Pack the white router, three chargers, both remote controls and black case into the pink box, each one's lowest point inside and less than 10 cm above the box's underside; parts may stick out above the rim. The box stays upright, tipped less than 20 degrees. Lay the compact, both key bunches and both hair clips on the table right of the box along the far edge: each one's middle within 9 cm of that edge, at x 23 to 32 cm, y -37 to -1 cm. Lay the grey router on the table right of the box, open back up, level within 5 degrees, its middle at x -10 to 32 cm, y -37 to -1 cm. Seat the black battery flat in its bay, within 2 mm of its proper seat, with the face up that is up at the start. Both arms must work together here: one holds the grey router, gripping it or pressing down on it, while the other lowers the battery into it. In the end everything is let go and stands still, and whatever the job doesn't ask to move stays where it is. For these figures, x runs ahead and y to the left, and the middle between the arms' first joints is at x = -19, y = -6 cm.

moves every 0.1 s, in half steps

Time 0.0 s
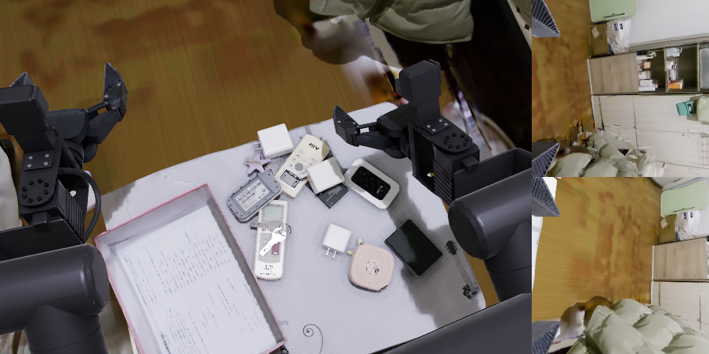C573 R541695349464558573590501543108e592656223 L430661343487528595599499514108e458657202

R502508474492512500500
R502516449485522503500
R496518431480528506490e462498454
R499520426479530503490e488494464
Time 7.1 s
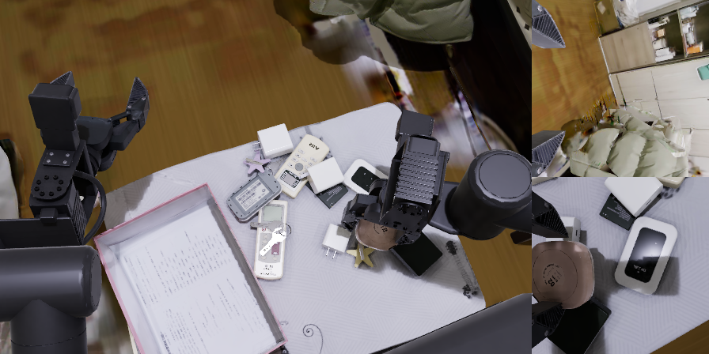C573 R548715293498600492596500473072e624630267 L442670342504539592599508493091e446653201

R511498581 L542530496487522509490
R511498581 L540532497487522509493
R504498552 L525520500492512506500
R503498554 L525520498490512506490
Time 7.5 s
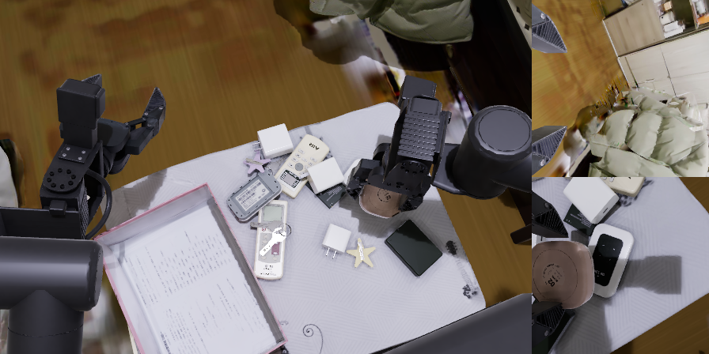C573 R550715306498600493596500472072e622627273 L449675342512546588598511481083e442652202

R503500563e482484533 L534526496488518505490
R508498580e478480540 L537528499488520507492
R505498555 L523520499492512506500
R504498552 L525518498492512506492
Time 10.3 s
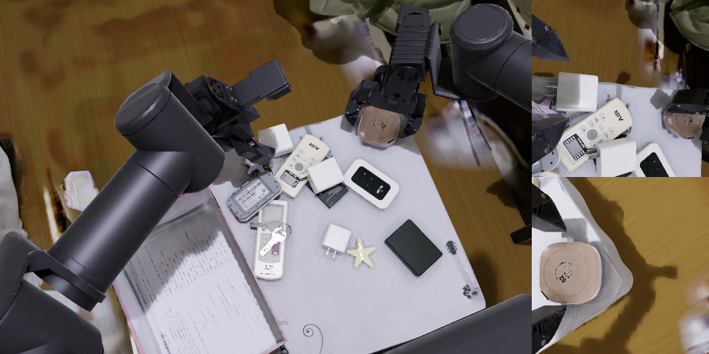C573 R554723342498600493596500473083e601623290 L499715335540590519538502408067e445633248

R502482500 L515510499497508503500
R502484500 L511508498497506503500
R500486500 L513508499495506503500
R500486500 L512508501495506503500e511484521
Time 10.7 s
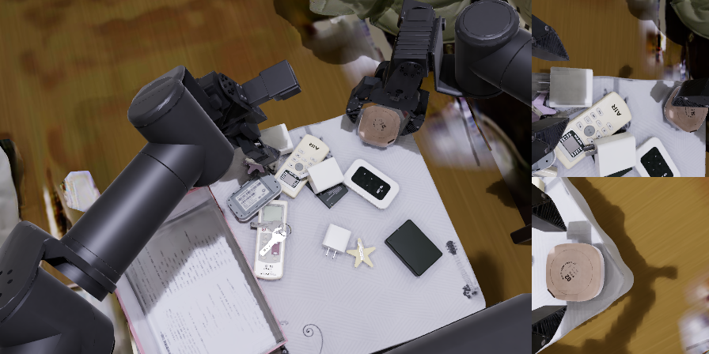C573 R554720342498600493596500473083e603622290 L502717335539591514534500406067e448632251

R500486500 L510508500497506503500e510484519
R501490502 L501504502
R501496502
hold
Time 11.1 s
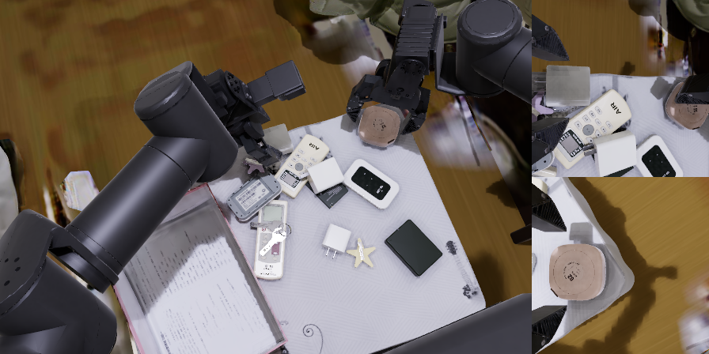C573 R554718342498600493596500473083e604622290 L503717335538592513532500405067e450630253

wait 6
L503510505
L505520512
L508524508
L505522505
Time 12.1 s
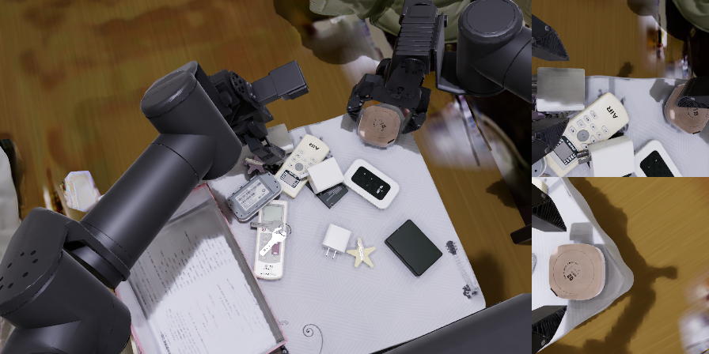C573 R554718342498600493596500472083e604622290 L504721337539591513532500405067e453630254

L504516501
L502512499
L502508499500502500484
L500506498500502500484
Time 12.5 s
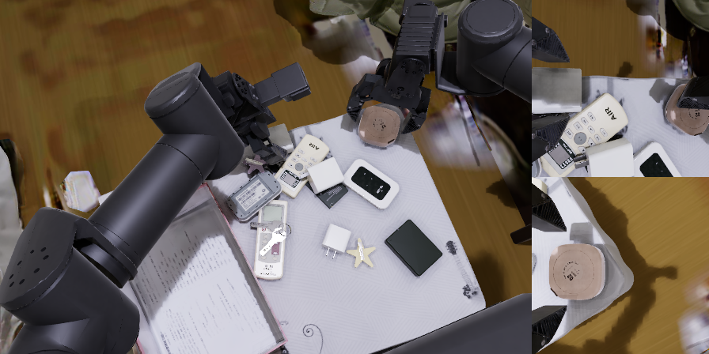C573 R554718342498600493596500472083e604622290 L505722337539591513531500405060e455630255

L499504498500500500468
L499502498500500500476e493492504
L499502498500500500481e494490507
L494504499500500502481
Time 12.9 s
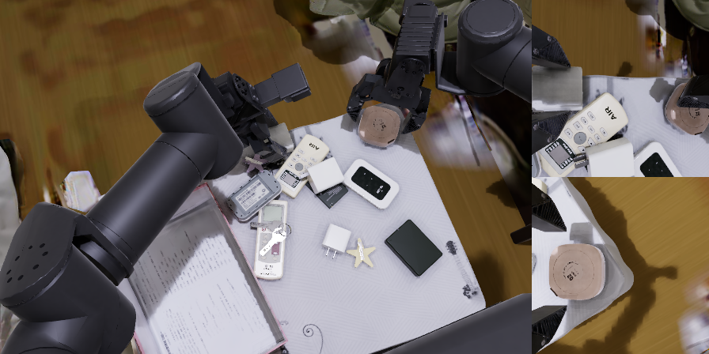C573 R554718342498600493596500472083e604622290 L505723337539591513531500405051e454629255

L496482499500500500481
L499460498
L501434502
L507418506
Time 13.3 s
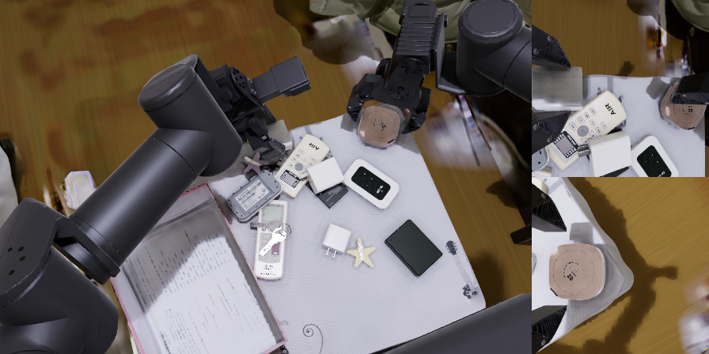C573 R554718342498600493596500472083e604622290 L504715336538592512531500405051e450628255

L504446507
L505478505
hold
hold
hold
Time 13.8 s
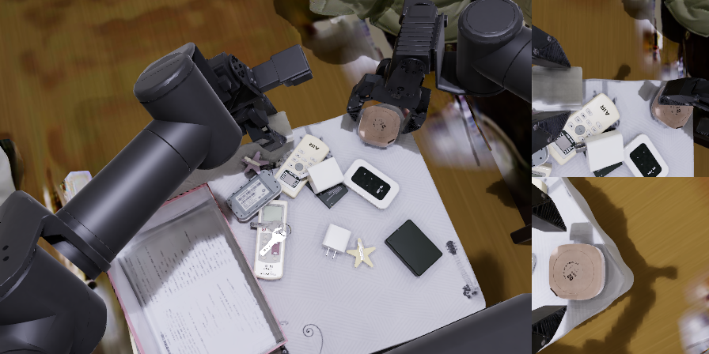C573 R554718342498600493596500472083e604622290 L505710337539591513531500405051e448627256

hold
hold
hold
hold
